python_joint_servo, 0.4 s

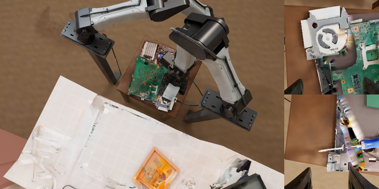R joints 126 169 120 -49 16 115, -232 87 -210, 30 7 -95, 22 -98 0, 44. L joints -105 139 37 8 -15 -111, -16 89 -198, 27 -2 -96, 8 -100 4, 69. Camera 224 59 791, -15 -8 -99, -46 89 0
right.servo_j([2.202, 2.946, 2.097, -0.848, 0.284, 2.000])
right.gripper.move(0.044)
left.servo_j([-1.840, 2.419, 0.652, 0.144, -0.263, -1.939])
left.gripper.move(0.069)

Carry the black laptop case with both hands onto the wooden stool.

right.servo_j([2.206, 2.921, 2.087, -0.882, 0.278, 2.022])
right.gripper.move(0.045)
left.servo_j([-1.842, 2.413, 0.642, 0.105, -0.268, -1.971])
